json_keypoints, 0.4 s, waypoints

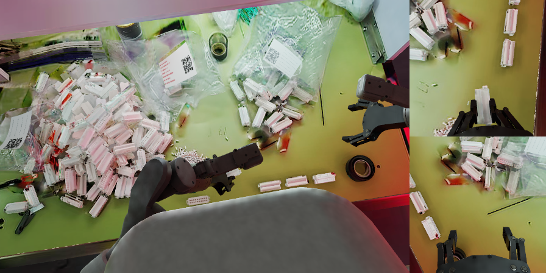R 304 -338 119, 21 46 -86, 91 -42 0, 72. L 239 -44 63, 11 -50 -86, -98 -22 0, 19. Camera 117 33 889, 26 -4 -97, -15 -99 0
{"right": {"points": [278.8, -393.1, 222.5, 262.7, -318.6, 119.1, 345.7, -357.4, 118.8]}, "left": {"points": [225.4, 16.4, 165.3, 219.7, -48.3, 62.6, 257.5, -39.8, 62.4]}}

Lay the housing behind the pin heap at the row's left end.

{"right": {"points": [278.6, -393.0, 222.4, 262.2, -318.4, 118.9, 345.9, -357.6, 118.7]}, "left": {"points": [201.9, 0.2, 134.5, 191.7, -62.2, 32.0, 211.7, -62.2, 32.0]}}
